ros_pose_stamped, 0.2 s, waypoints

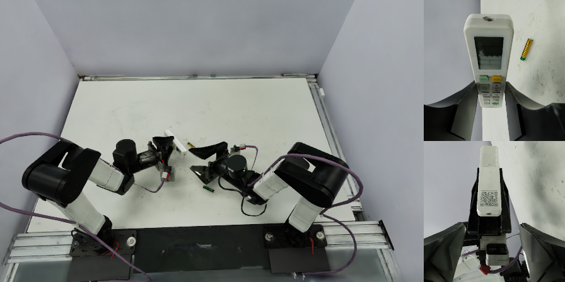R 244 15 111, 68 69 -23, -34 2 -94, 69. L 322 99 91, 49 -84 -21, -34 4 -94, 36. Camera -185 -26 867, 55 -2 -83, -4 -100 1
right_pose: {position: {x: 0.2437, y: 0.0147, z: 0.1109}, orientation: {x: -0.681, y: 0.389, z: -0.159, w: 0.599}}
right_gripper: {position: 0.0688}
left_pose: {position: {x: 0.3223, y: 0.0989, z: 0.0912}, orientation: {x: -0.304, y: 0.717, z: -0.622, w: 0.078}}
left_gripper: {position: 0.0363}

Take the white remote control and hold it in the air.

right_pose: {position: {x: 0.2469, y: 0.0189, z: 0.1170}, orientation: {x: -0.677, y: 0.387, z: -0.160, w: 0.605}}
right_gripper: {position: 0.0676}
left_pose: {position: {x: 0.3253, y: 0.0993, z: 0.0947}, orientation: {x: -0.305, y: 0.714, z: -0.624, w: 0.083}}
left_gripper: {position: 0.0000}
